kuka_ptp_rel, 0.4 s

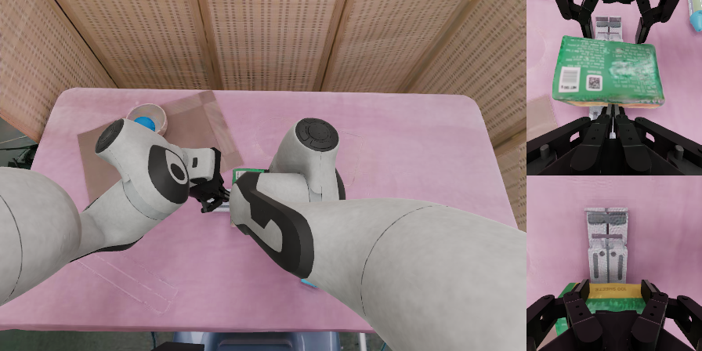R joints 21 18 2 -131 18 151 48, 491 -23 74, -2 17 -99, -100 -7 1, 68. L joints 5 15 -15 -137 -47 147 72, 485 99 82, 0 -47 -88, -100 -7 4, 2. Camera 275 -8 762, 37 2 -93, 7 -100 1

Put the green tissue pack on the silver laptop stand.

R: PTP_REL {A1 -0.43, A2 1.66, A3 0.39, A4 0.48, A5 0.30, A6 1.15, A7 -0.55}
L: PTP_REL {A1 0.05, A2 1.74, A3 -0.14, A4 0.50, A5 -1.04, A6 1.03, A7 1.15}
L: GRIP(0.3)
